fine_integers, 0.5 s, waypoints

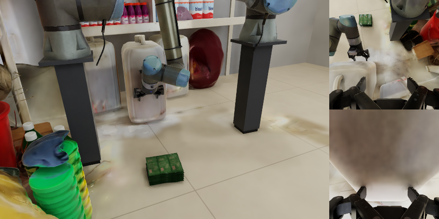R 221 67 152, 69 -6 -72, -7 -100 1, 88. L 288 243 562, -16 2 -99, 10 99 0, 88. Camera -839 280 576, 88 -25 -42, -29 -96 -3
22133,6676,15198,28764,-965,11557,8760,28802,24292,56244,-1563,-29723,-115,8756

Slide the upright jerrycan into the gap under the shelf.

23356,6550,16408,28780,-1035,11590,8760,28791,24278,56247,-1568,-29755,-104,8760
